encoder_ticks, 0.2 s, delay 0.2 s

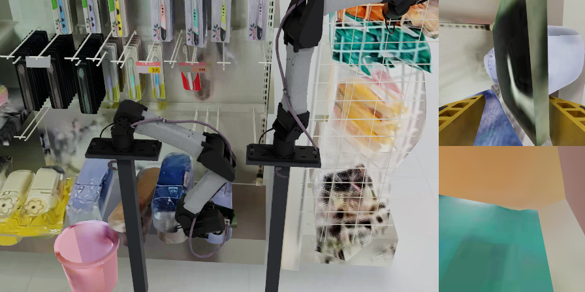R joints -63 90 94 -60 -49 -49, 277 -501 806, 84 1 -54, 2 -100 2, 94. L joints -90 205 81 53 -59 24, 146 8 117, 86 -17 -48, -47 12 -88, 71. Camera -1270 -137 1418, 82 6 -57, 7 -100 0
1329,3076,3123,1371,1495,1490,94,1026,4382,2967,2657,1376,2316,71

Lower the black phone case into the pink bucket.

1329,3076,3123,1371,1495,1490,94,1029,4316,2890,2676,1376,2316,29
